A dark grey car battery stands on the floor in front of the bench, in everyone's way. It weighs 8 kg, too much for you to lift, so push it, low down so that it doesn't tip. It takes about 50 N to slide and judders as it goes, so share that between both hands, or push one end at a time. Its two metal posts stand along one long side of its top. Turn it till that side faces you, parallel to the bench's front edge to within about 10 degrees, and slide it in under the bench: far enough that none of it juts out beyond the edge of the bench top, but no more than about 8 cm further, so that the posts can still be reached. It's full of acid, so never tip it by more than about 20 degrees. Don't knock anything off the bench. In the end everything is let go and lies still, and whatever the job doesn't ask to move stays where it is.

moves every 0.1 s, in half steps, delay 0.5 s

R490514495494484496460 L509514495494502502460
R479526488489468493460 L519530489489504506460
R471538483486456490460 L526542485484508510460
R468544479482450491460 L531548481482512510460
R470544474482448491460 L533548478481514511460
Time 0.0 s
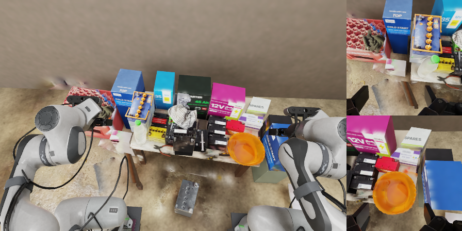C556 R612694354501589547600502494088e588644206 L412688367503586550600500493088e417645214

R472544474482448489460 L530548477481514513460
R472542474483448489460 L529548475481516513460
R473542471483448489466 L529548473481516513467
R473542471484448491476 L529548473481518513478
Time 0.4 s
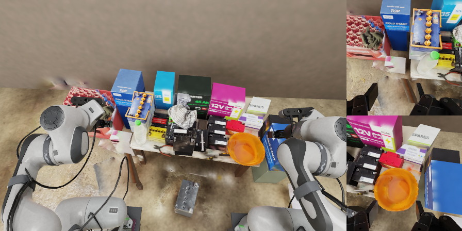C556 R608697353498590543600499507060e590643206 L414692366502588547600502491059e417644215

R472544469482448491486 L527548474481518513488
R474544469483448493500 L527548474481518513500
R474544469483446493500 L528548471481518513500
R474544469485446493500 L528548471481518513500
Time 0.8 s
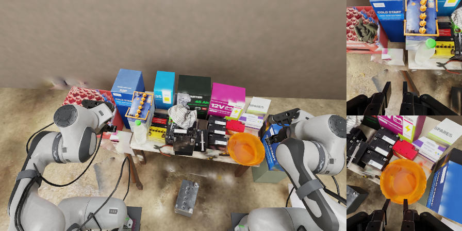C556 R603703350492593534595497532019e597642208 L419699363501592539599505485017e416642217

R474544469485446493500 L528548471481518513500
R476544468485446493500 L526548472481518513500
R476542466483448495500 L526548470481518513500
R476542466483448495500 L526548470481518511500
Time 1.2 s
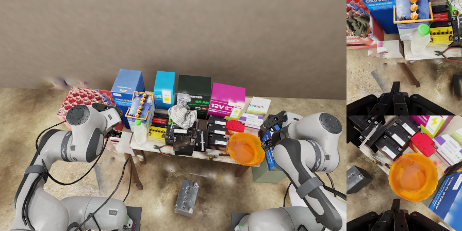C556 R597710347487596525584497555000e603640210 L423707359499595531597508477000e415640219

R477542465483448495500 L527548469481518511500
R477542465483446495500 L527548469481518511500
R477542465483446495500 L527550469481518511500
R477542465483446495500 L529550469482520510500
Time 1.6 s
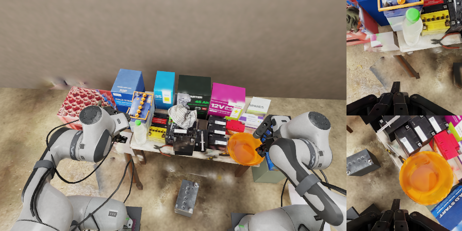C556 R592716343485598514567500574000e609638214 L428714356497597523594511469000e413638222

R479544465483446495500 L529550467482520508500
R479544465483446495500 L531548466482520508500
R479542465483446495500 L531548468482520508500
R479542463483448495500 L533550467484518508500
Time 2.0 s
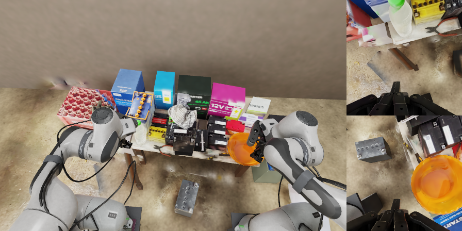C556 R587723338484599503546505589000e613635219 L432722352494599515591512461000e412634226

R481542462485448494500 L533550467483518506500
R481542462485446494500 L536552469483518506500
R482542462483446495500 L538552470484520503500
R482542462483446495500 L538554470484520503500
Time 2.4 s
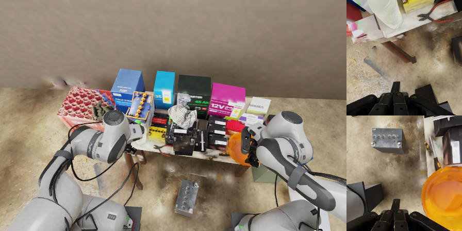C556 R582729333486599491522512597000e617632226 L436729348490599507587512452000e411631231

R482542462483448495500 L541554471485520501500
R482542462485448494500 L541556471485520501500
R482542462485446494500 L541556471485520501500
R481544462485446494500 L542558469485520501500
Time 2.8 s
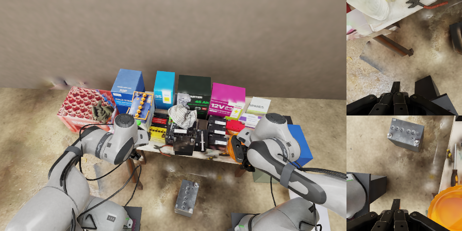C556 R577736328492598482497518598000e618628233 L439736343486599500582511444000e411627237

R481544464488446496500 L542558469487520500500
R479546465488446496500 L541558467487520498500
R480548467490446495500 L541558467487520498500
R477550465492446494500 L541560465487520498500
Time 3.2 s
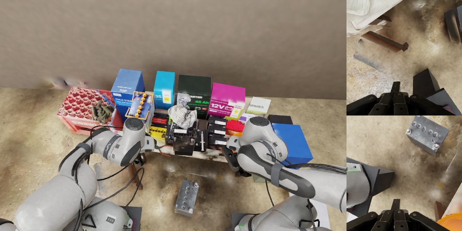C556 R573742321499596473473526593000e618625242 L444744338483598493577509437000e412624244

R477550465492446494500 L543560464487520498500
R477552464492446494500 L542562462487520498500
R476552462492446494500 L543564460487520498500
R476552460492446494500 L543566460486520496500
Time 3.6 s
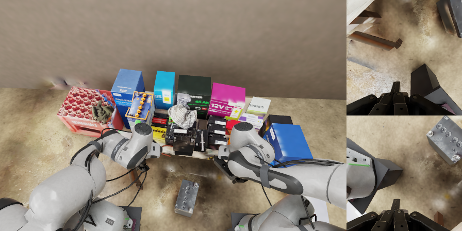C556 R570748315508594466454533582000e617622249 L448751334481597489572506430000e414621251

R475552458492446494500 L544566457486520496500
R474554454492448494500 L547566458485520494500
R473556452492448494500 L550566460485522494500
R472558448492448494500 L557566463485524494500
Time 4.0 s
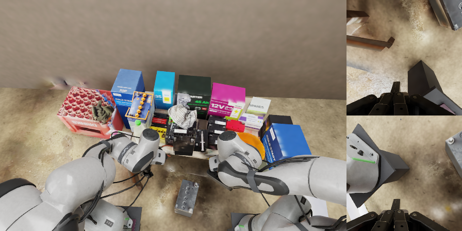C556 R566755308521591465433540563000e611620259 L453760328478596484564502423000e418618262

R472560444492448494500 L565566467485524494500
R473564441494450494500 L575566472485524493500
R475566439493450492500 L583568478484524491500
R475570439495450491500 L589568482484526491500
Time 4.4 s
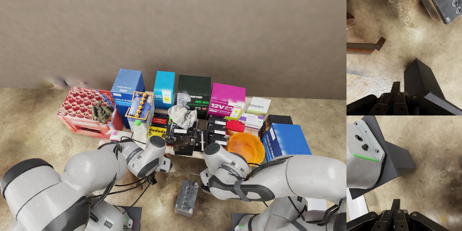C556 R562763301534589469421545542000e602618266 L458770321477595480557497418000e424618272

R475574439497452491500 L593570487484526491500
R478556455498464494500 L574554493489520493500
R472560463500468494500 L575554491489522493500
R465564468504470492500 L579552490491526493500
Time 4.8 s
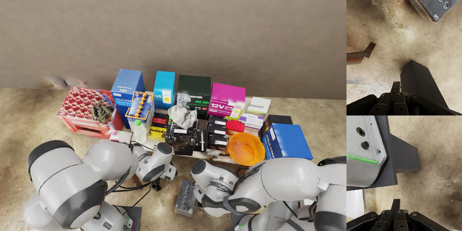C556 R559770294544586476416549521000e592617270 L463777317476594478548492413000e430618282

R466562474504472492500 L576548488491526493500
R462572477509472490500 L583550482493530492500
R462582483511470490500 L588552478493532492500
R459586487514472491500 L590552477493534492500
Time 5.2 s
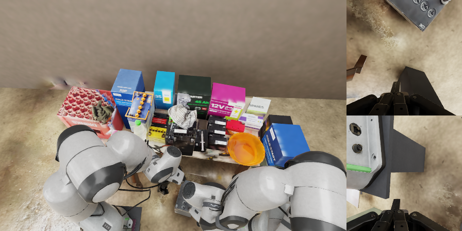C556 R557780284554584488416554498000e575620273 L474787313476594474537484409000e440623297

R461594490516472490500 L593554474493536492500
R460598495518474492500 L595556474493536492500
R461598499521476493500 L591556475493536492500
R462600507523476494500e384600453 L591556477493536492500
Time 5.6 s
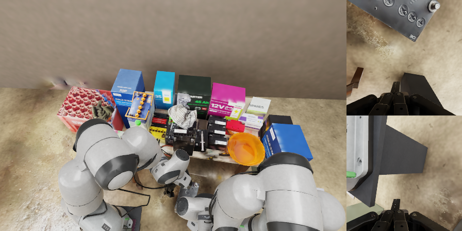C556 R554788279558582498419557486000e561624273 L484793311476593473525480405000e448629305

R463600515526478495500 L590556479493536492500
R466594518527480497500 L585552483495534491500
R470574519521484499500 L566542490495526493500
R473564520520486502500 L555536494496522495500
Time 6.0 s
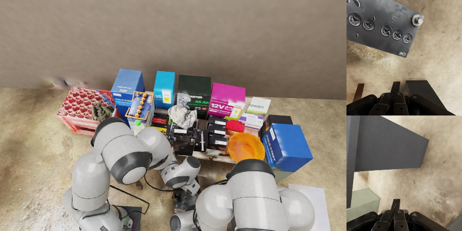C556 R550799277561579512424562480000e544634271 L495800307474593475509477403000e456636311

R474552524518488504500 L546530499497520497500
R476544523517490505500 L541526503499518496500
R477538520515490506500 L537522504499518498500
R481534517512492504500 L531520504500516500500
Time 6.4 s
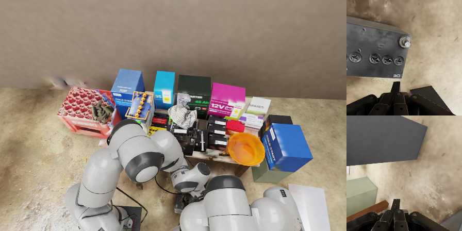C556 R547812277561574526428566479000e531646265 L506807302473593477492474404000e465643314

R482530517510492505500 L527516505500514500500
R482528515510494505500 L523514505501512502500
R482526515510494505500 L519512506501512502500
R482524515510494505500 L519512506501512502500
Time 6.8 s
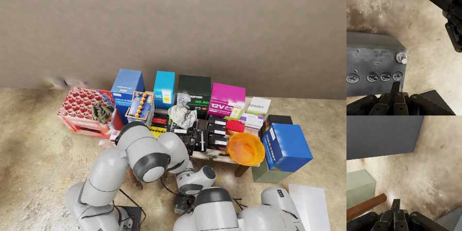C556 R545819278560572535430568480000e525654259 L512811300474594477484472405000e469648315

R484520514508494504500 L515508507501512502500
R487514513506494504500 L510504509501510502500
R489510512503496503500 L506502511501508504500
R489506510503496503500 L502500512501506504500
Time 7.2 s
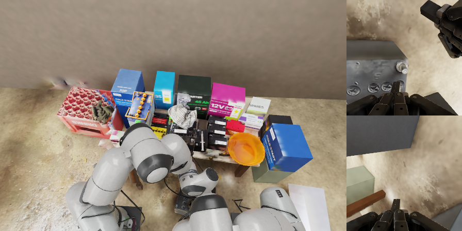C556 R544822279559571539430569481000e523658256 L516814299474594478480472406000e472651315

R489504510 L502498512501506504500
R489502510 L501498510501506504500
R489502510 L503498508
R490502508 L501500504
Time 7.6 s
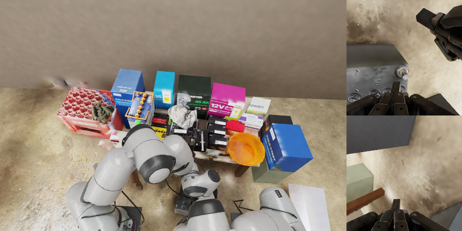C556 R543825280558570543430569482000e522662253 L518815299474594478477472407000e473653315

R493502505
R496502501
hold
hold
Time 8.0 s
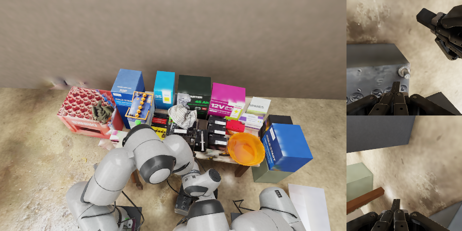C556 R543825280557570543430569482000e521662253 L518815300473594479475472407000e473653315

hold
hold
hold
R494524508509496501500 L530506496500504494500
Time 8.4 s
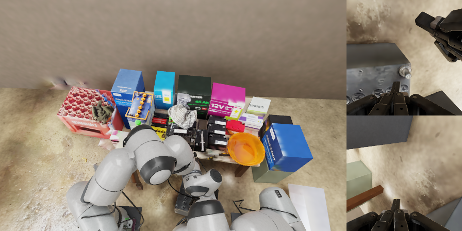C556 R542825281556570544429568482000e521662253 L518815300472594479475472407000e474653315

R491552516518490504500 L559516492499510490500
R492562520520488504500 L566522490498512488500
R492584526525484506500 L568550487496514489500
R490596531529482509500 L564574489494518489500
R490580531523486507500 L548570492495514491500
R488580534522486509500 L535588498494514494500
R485580535523486511500 L527600505494516496500
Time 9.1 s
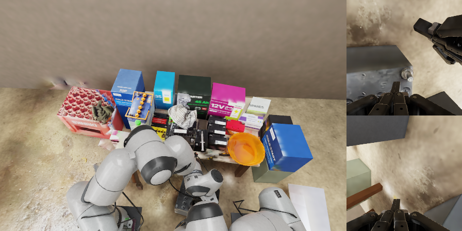C556 R541828282554569548429568483000e520666250 L522816300473594480471473408000e475655315

R486568534521488512500 L521592505497514497500
R485570537522486514500 L523600507497516499500
R481574538525482517500e520604447 L526604508496520501500
R486560532520486514500 L525584506498516501500
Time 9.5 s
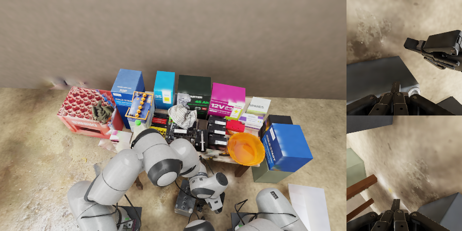C556 R540839286547564561428567486000e519679239 L529823299474595481463472412000e480663315

R486558532520484516500 L522588509499518504500
R482556534521484518500 L517594513499520509500
R485542529515488514500 L514576510500516506500
R481538526516488516500 L510576509499516509500
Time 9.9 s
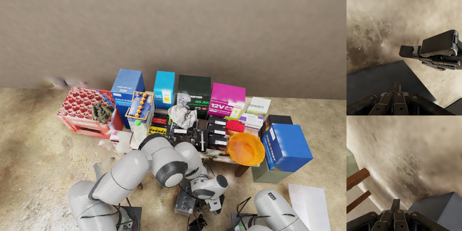C556 R538847291540560569425565488000e519691232 L529834300472594481457470415000e484672317

R479532524517488519500 L501576510500518513500
R470520519519488525500 L490562514499522522500
R467510514521488531500 L483550512498526526500
R465500510518490528500 L479532512500522525500
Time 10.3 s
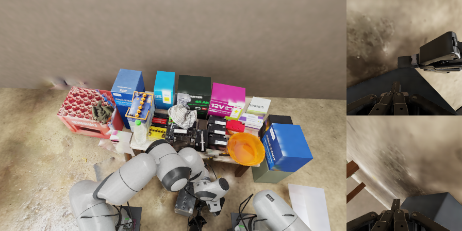C556 R536856296528554579420559488000e523704224 L531848302468593484448468421000e488686316

R458492512517492524500e519520483 L470522512502518523500
R448486514514494521500e505508496 L459514516501514521500
R443480518513496519500 L448510520502514523500
R448478520512498517500 L437506526500512525500
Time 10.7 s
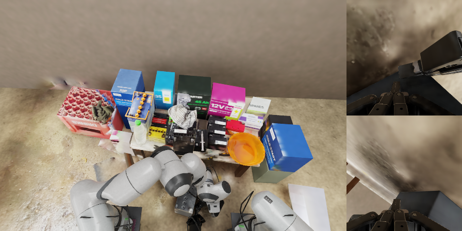C556 R532860299518550585415552487000e528712218 L529857304459590487444463426000e491697313

R436472522515494518500 L426504530501512527500
R423466522515492520500 L416500533502512531500
R410462523519490523500e497498503 L406496539503514533500
R403460525519490525500e497498503 L400494541502514535500
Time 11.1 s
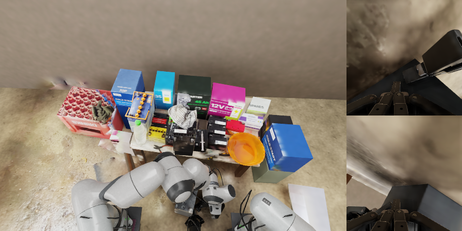C556 R528860299508546588410542486000e533716213 L529858304450586491441458431000e493703310

R395458526519490530500 L395492540500514538500
R388458526519490531500 L390492542499514539500
R385456527518490534500 L390490544499514540500
R376454528518490534500e498500501 L381490548498518543500e499528492
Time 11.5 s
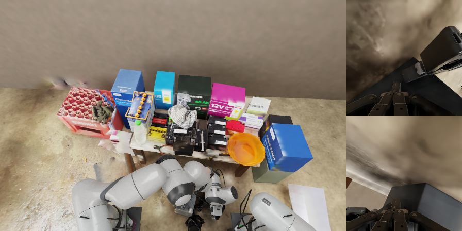C556 R528860299506546589408536488000e534716213 L529858304445584493440455434000e493706308

R370452528519488536500e497496503 L378490546497518546500
R370450528517490536500e492494507 L380486550499518545500e501528489
R364450530516492541500 L376486551497520546500e500530487
R370450534515494537500 L374490552498518543500e499528490
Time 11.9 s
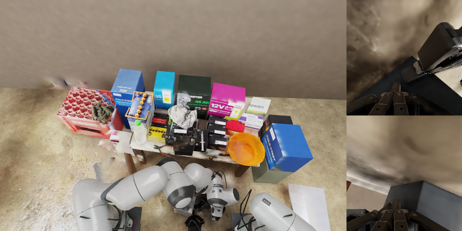C556 R528860299504545589405529490000e534717212 L528858304442581494439452437000e494708306

R363450539513494538500 L372492553499518545500
R500500500500500500500 L500500500500500500500
R500500500500500500500 L500500500500500500500
R506500500 L512500498
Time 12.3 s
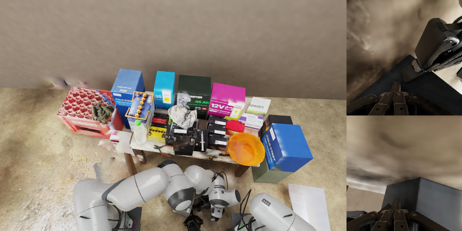C556 R525860299499543590402516491000e535717211 L526858304436577496439447442000e494711304

R504500501 L512500498
R504500501 L512502498
R505500502 L507502495
R507500502 L504502494
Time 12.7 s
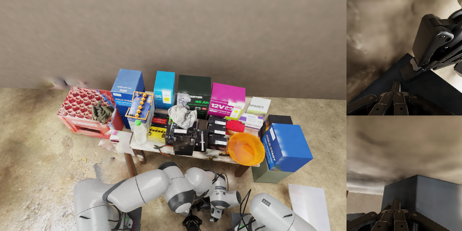C556 R523860299497543590401508493000e535717211 L524857304433574497439443445000e494713303

R507500502 L504504492
R505500502 L504504492
R495492504503500501500 L492500501501500502500
R482486508505500507500 L479500507500500506500
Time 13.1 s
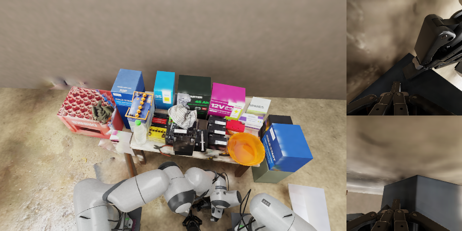C556 R523860299497543590401509492000e536717211 L525857304434575498439444445000e494713303

R470482510505500515500 L467500514499502509500
R458476512507500521500 L458500519498504511500
R446470516509500526500e498494501 L451500523496506514500
R436464518510498528500e498492501 L440500529495508517500
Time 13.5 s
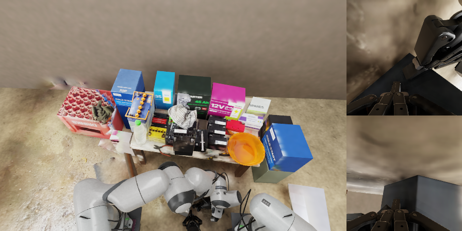C556 R523860299497543590401509492000e536717211 L525857304434575498439444445000e494713303

R425458522512496530500 L431498534495508521500
R413452524513494531500 L421496540495508523500
R407448526514494533500 L417496541496510525500e497510503
R400446528515494537500 L411494543495512527500e496510501
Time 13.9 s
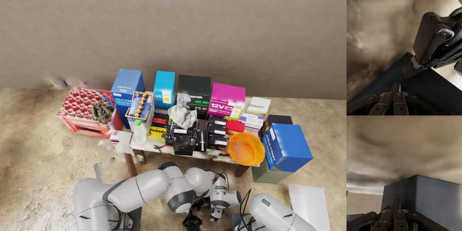C556 R523860299497543590400506493000e536718211 L524857304433574498439443445000e494713302

R393446533514494540500e495490504 L407494543495512527500
R386444537514494542500e491492505 L401494545495512529500
R381444541514494542500 L400494547495512529500
R378442544514496542500 L396496549496514531500
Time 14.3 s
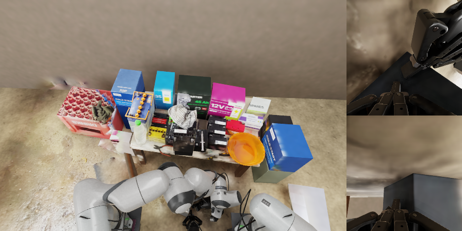C556 R522860299496543590400497497000e536718211 L524857304432573498438441448000e494714302

R373442548514498542500 L387498552495516534500e496516501
R373442548514494535500e481490517 L389498551494514532500
R375440548516494533500e477488520 L391498552498512530500e498512501
R377442547515494531500 L392500550498512530500e498510501
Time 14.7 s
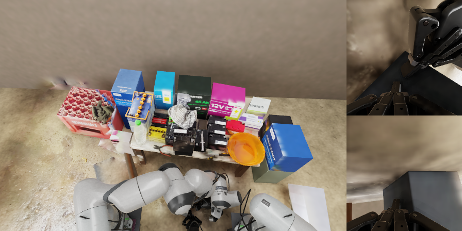C556 R521860299493543590401485500000e536718210 L523857304430572498438438452000e494715301

R378444551515496531500e473488526 L393498552500512530500
R378444551515496531500e470488529 L397496552502510529500
R376442551515496531500e467484533 L404492552501508527500
R373442555515500537500 L403490555500510530500
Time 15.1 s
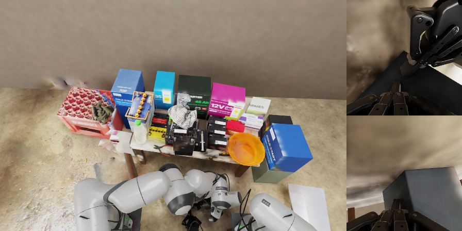C556 R520860299492543590403476503000e536718210 L522857304429570498438436455000e494716301

R367436563516500539500e461484539 L406488554501508527500
R500500500500500500500 L500500500500500500500
R500500500500500500500 L500500500
R489496504
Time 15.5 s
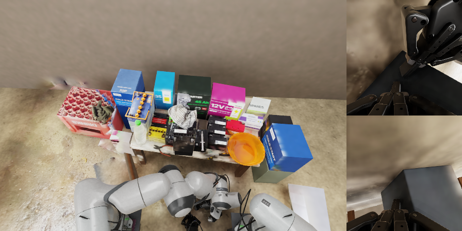C556 R520860299491543590403474503000e536718210 L522856304428569500437434458000e495716299

R497500499
R501502496
hold
R489492499500502506500 L490498508499500503500
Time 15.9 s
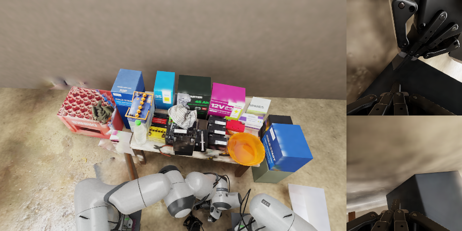C556 R522862298491545589403476502000e537718210 L521856304427568500438433460000e494717299

R476484504504504511500 L479500514499500504500
R465476510505504520500 L469500519496502508500
R460470512507506525500 L458500525495504510500
R458464512505504528500e492484503 L449500530492506513500
R445456517509504531500e491482503 L440500535491508516500
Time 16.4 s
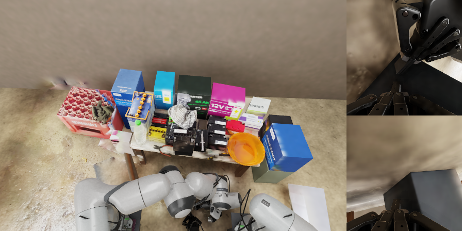C556 R521861298491545589403476502000e537718210 L521856304427568500438433460000e495717299

R433448521509502533500 L432498541489508518500
R419440524512500534500 L423498546490508520500
R412438528513502538500 L417496548491508522500
R405436531514502540500e484478510 L414496551491510524500
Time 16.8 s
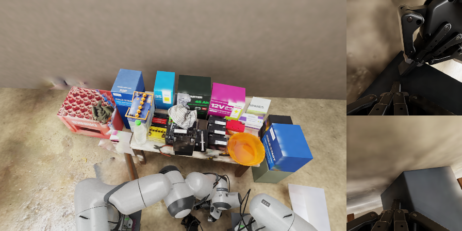C556 R519861299490544589404471504000e537718210 L521856304427568499438433460000e495717299

R398436535512504542500e481480513 L410496552490514527500e494512508
R393434539513504544500 L408494553490514527500e496514506
R387434541515504543500e477482519 L404494554493516528500
R379434548515506550500e472484524 L403492557495518529500
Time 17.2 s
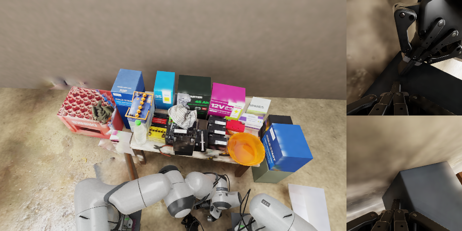C556 R519861299490544589408462508000e537718210 L521856304427568498437431464000e494717299

R378432551516506547500e469482528 L405492556497516528500
R382434551516504541500 L406492558499512528500
R386438554516504535500 L410492559499514528500
R382436556518504538500 L403494561497516528500e494514506
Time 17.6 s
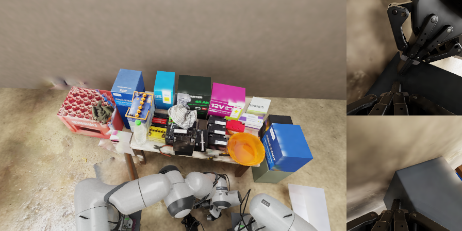C556 R518861299489545589413453513000e536718210 L521856304426567496436429470000e494717299

R382434551518500534500 L405494561499516528500
R382434556518500534500e469484532 L408492559501514527500
R382436556517498532500e466484535 L411490560503510527500
R381438560517500532500e461486541 L409492561501512527500e496510508
